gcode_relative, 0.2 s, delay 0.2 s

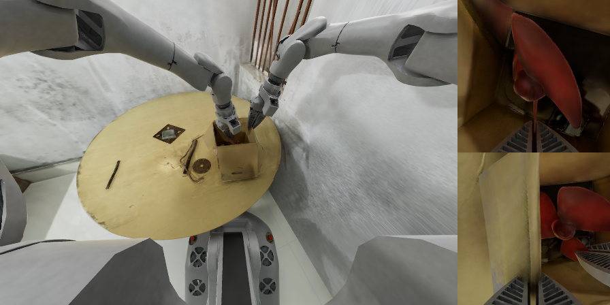R 576 -98 167, 6 24 -97, -6 97 24, 7. L 568 1 105, 23 -16 -96, -44 87 -24, 1. Base. Head 0 50. Camera 44 25 598, 64 -1 -77, -1 -100 1

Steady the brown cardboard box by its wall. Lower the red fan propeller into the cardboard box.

T1 G91 G1 X0.0 Y0.0 Z0.0 A0.0 B0.0 C0.0 S0.0
T2 G91 G1 X0.7 Y-0.2 Z-3.6 A-0.1 B0.0 C0.0 S0.0
